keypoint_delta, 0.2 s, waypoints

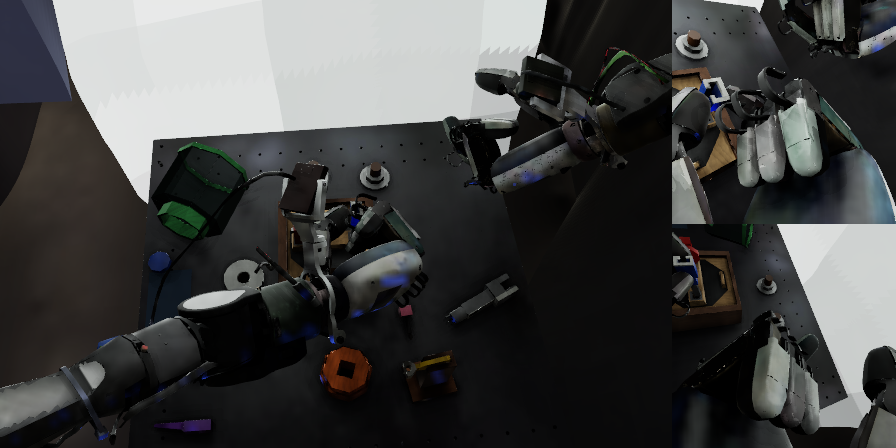R 159 535 479, -25 45 86, 54 -68 51, 44, tips 39 105 68, 42 36 74, 23 74 2, 36 73 -13, 47 71 -29. L 23 583 349, -8 62 78, 100 6 5, 11, tips 34 -89 74, 32 -49 76, 25 -73 17, 41 -70 5, 56 -67 -8. Camera 690, 0 86 50, 100 0 0

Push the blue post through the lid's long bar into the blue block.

R500500500497504497503496503t500500500i500500500 L500506501489501497512502498t500499500i500500500
